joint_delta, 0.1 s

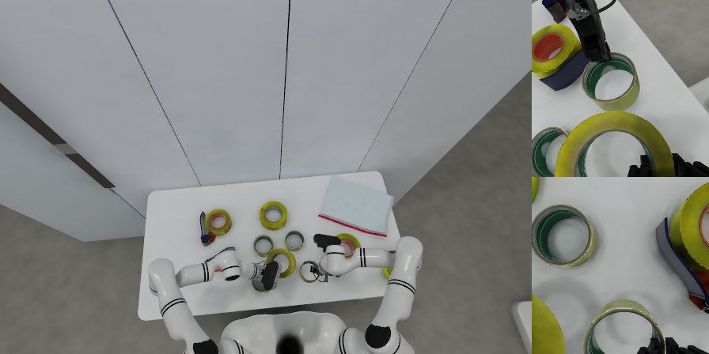R joints 57 76 -151 -109 -111 -72 276, 242 -170 105, 1 0 -100, -27 -96 0, 4. L joints -55 -81 153 104 -70 -43 39, 247 9 116, 3 -47 -88, -90 37 -23, 22. Camera 59 47 1397, 45 -2 -90, -8 -100 -2

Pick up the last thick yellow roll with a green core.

R537584474573495510402496 L714630485560565686509478
